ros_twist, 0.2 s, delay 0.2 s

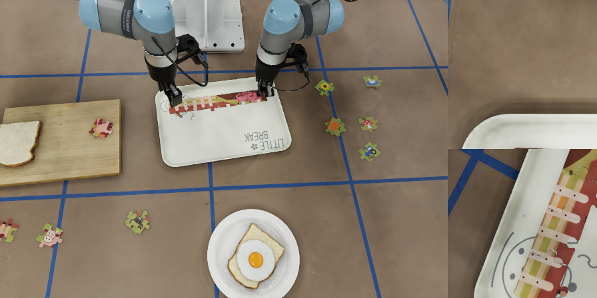R 338 -119 69, 0 0 -100, 88 47 0, 62. L 303 163 17, 0 0 -100, 99 11 0, 0. Camera 852 -40 828, -41 8 -91, 8 100 5

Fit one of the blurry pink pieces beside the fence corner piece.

right_twist: {linear: {x: 0.000, y: 0.001, z: 0.002}, angular: {x: 0.01, y: 0.00, z: 1.78}}
right_gripper: {position: 0.062}
left_twist: {linear: {x: 0.000, y: 0.000, z: 0.000}, angular: {x: 0.00, y: 0.00, z: 0.00}}
left_gripper: {position: 0.000}
